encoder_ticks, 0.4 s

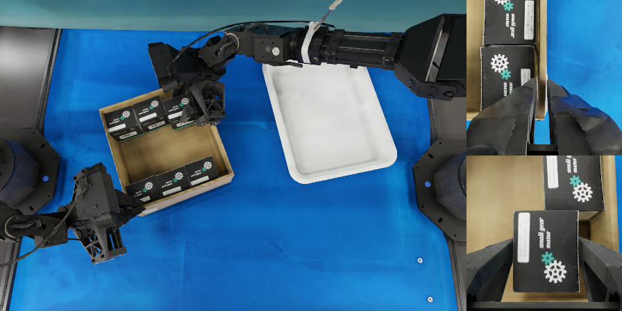R joints -23 37 -13 37 44 -66, 145 115 63, -21 55 -80, 93 37 0, 47. L joints -33 -12 59 65 35 -106, -61 175 77, 24 -60 -76, -94 -35 -1, 6. Camera -137 -4 687, 28 1 -96, 3 -100 -1
1791,2470,1900,2464,2553,1301,47,1668,1907,2722,2790,2451,836,6

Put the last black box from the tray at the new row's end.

1844,2477,1853,2256,2582,1466,70,1668,1907,2722,2790,2451,836,2
